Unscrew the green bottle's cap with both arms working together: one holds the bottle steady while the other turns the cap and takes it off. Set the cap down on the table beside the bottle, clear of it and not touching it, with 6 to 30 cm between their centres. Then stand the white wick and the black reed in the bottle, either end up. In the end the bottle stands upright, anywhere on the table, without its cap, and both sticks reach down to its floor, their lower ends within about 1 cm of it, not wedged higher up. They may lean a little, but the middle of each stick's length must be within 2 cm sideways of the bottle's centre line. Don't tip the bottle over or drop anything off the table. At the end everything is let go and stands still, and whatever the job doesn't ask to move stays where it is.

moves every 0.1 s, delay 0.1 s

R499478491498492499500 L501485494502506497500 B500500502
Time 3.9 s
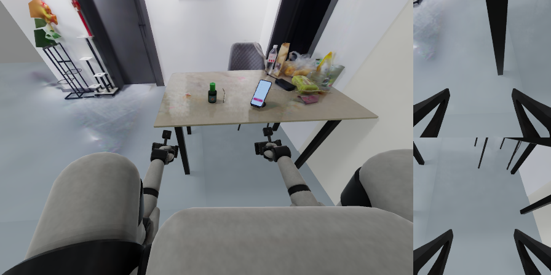C546 R588658389513566574598480500089e579605271 L444660386484567573597522500089e457606269

R496457481495484499500 L504472488504512494500
R494446477495480498500 L503468482504515493500
R491452474494480497500 L501474477503514494500
R481458471493481497500 L507476474503515493500
R476458472493481498500 L509475474503515493500
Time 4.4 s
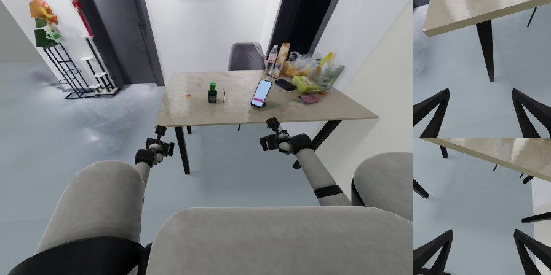C546 R584635380495571570594479528089e594600265 L445644381505560580598514483089e447605258

R473467477495483499500 L510481476503513494500
R476475482496486498500 L512486478502511495500
R475480483496487498500 L512490478502510495500
R481487488497491499500 L509494485501507496500
R479488489497491500500 L510495485501507496500
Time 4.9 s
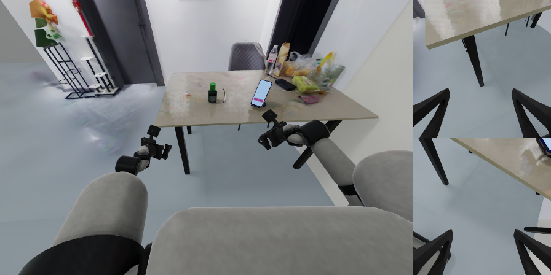C546 R572618371480576562582478553089e607589265 L447633370524554581594508467089e441603244

R473487485495489500500 L512491481502510495500
R468482483496487499500e515476512 L512489478503511495500
R479485490498491499500e513479510 L510496483501507497500
R482487490498492498500 L512497482500507496500
R476486487496490499500 L513493480502509495500
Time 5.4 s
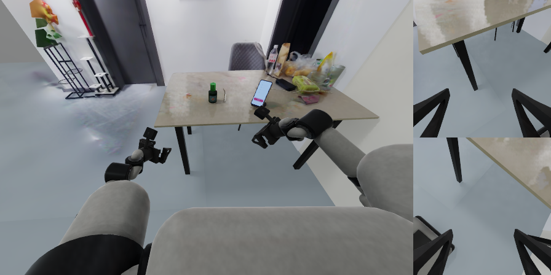C546 R562612365473579554573480566089e612582269 L451629364535549580590505457089e439602237

R468482483495487500500 L514492477503511495500
R480485490498491499500e508477512 L512499482501508496500e496495485
R479487489498491499500e508474512 L512499481501507496500e496494485
R476485487497489499500 L512495479502508496500
R472480487497488499500 L515495475502510496500
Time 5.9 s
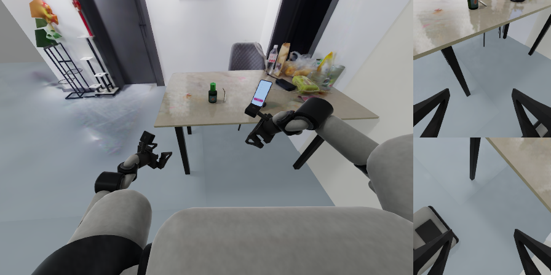C546 R550605359465583544560484578089e615571275 L455625355548542577584503446089e439600230

R481485491498492499500 L512499481500508496500
R479486489497491499500e502473513 L512498481501508496500
R474485485496489499500e501467516 L513495479502509496500
R473478487497488499500 L515495475502510495500
R484483496499493499500 L511498481501507496500
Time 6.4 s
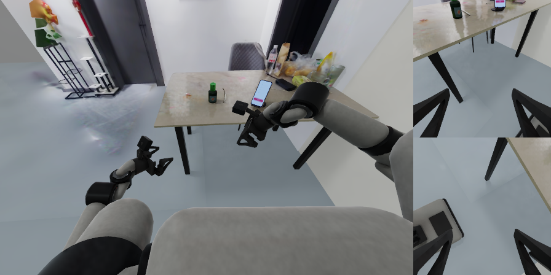C546 R537597352460586532544488589089e615559282 L459622346560536572577501436089e440598222

R480488490497492500500 L511497482502507496500
R474487485496489500500e493472514 L513494479503509495500
R469480486497487499500e491465517 L514493475502510495500
R481482495499492499500 L510496482501507496500
R479484493498492500500 L511496482502507496500
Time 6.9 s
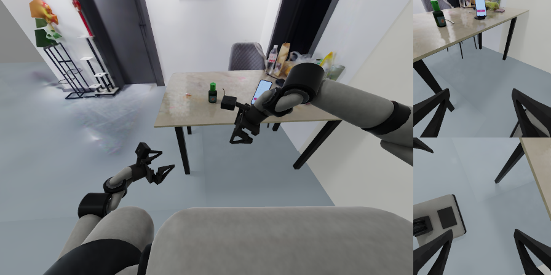C546 R527589346458588521528491595089e612546289 L464619337570530565568500427089e442597216

R474486486496489500500 L512494478503509496500
R470483484496488499500e486470514 L512495475502510495500e516503487
R479485491498491499500e489471509 L510496482501507496500e516506492
R483486494499493500500 L507496486502505497500
R484489493498493500500 L507496486502505498500
